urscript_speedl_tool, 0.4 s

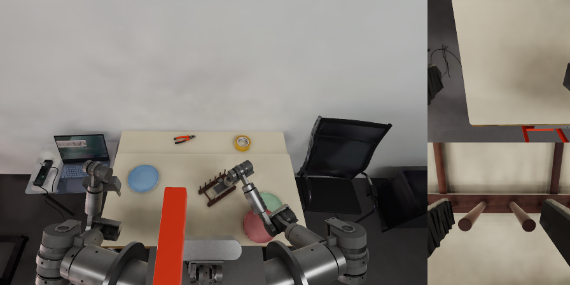R 86 1391 587, -10 98 14, 81 0 59, 67. L -539 1319 531, 1 100 -4, 100 -1 2, 96. Camera 1478, 2 83 56, 100 -2 0

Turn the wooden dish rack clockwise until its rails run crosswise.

speedl(in_tool([-0.001, 0.000, 0.010, 0.00, 0.00, 0.00]), a=5) # right
rq_move(79) # right
speedl(in_tool([0.000, 0.000, 0.000, 0.00, 0.00, 0.00]), a=5) # left
rq_move(0) # left
